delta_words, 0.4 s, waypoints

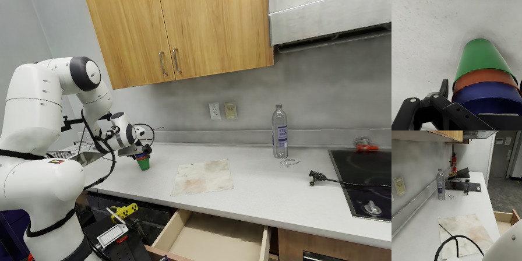R -410 470 1066, 2 91 42, -100 0 3, 88. Camera 542, -5 31 95, 99 17 0

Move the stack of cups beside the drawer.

R right 1 down 3 away 4 tipaway 1 close 1
